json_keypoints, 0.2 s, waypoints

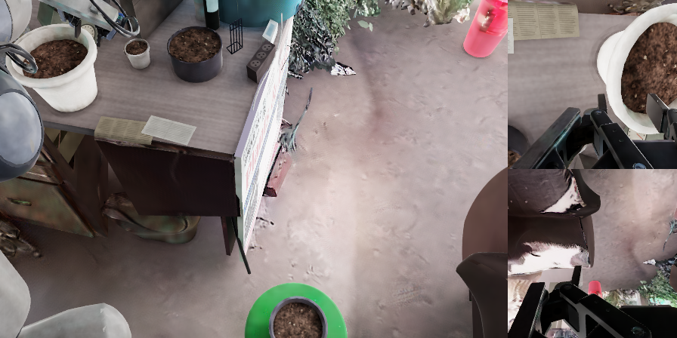R 348 -389 578, 49 0 -87, 1 100 1, 88. L 590 660 492, -8 36 -93, -20 91 37, 46. Camera 48 36 1111, 49 21 -84, 39 -92 0
{"right": {"points": [288.4, -389.4, 682.8, 347.1, -442.9, 578.0, 348.2, -335.2, 578.9]}, "left": {"points": [599.0, 617.3, 603.6, 583.3, 690.2, 504.0, 596.6, 630.7, 480.0]}}

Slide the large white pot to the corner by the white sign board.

{"left": {"points": [596.2, 616.9, 607.7, 582.8, 687.0, 505.9, 594.0, 626.3, 483.7]}}
